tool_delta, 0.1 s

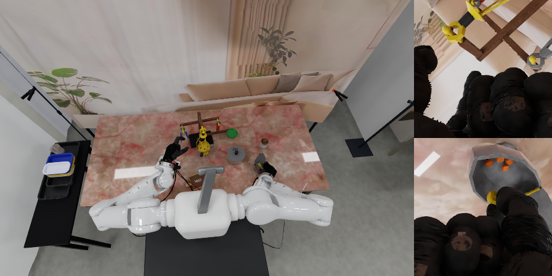R 339 1342 559, -39 71 58, -86 -5 -51, 6, tips 21 -135 193, 12 -157 192, 8 -122 130, 21 -120 123, 32 -118 111. L -144 1119 614, 91 -5 42, -42 0 91, 48, tips -18 113 192, -15 175 195, -1 122 125, 9 123 120, 18 125 101. Camera 1426, -1 86 51, 100 2 0

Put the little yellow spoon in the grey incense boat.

R507501508500500501494t500500500i500500500m500500500 L500500500500500500502t501500500i501499500
